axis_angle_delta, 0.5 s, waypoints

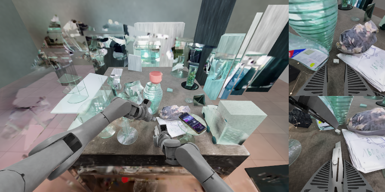R 548 -67 20, 70 7 -71, 10 -99 0, 34. L 668 -21 84, 55 -36 -75, -54 -84 0, 53. Base. Camera 57 24 725, 81 0 -59, 0 -100 -1

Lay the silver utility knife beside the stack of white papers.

right position: 0.0 0.0 0.0; rotation: 0.02 0.96 -0.27 0.1; gripper: 0.0
left position: -0.1 0.2 -0.1; rotation: 0.96 0.15 0.21 0.5; gripper: 3.6
base: 0.0 0.0 0.0
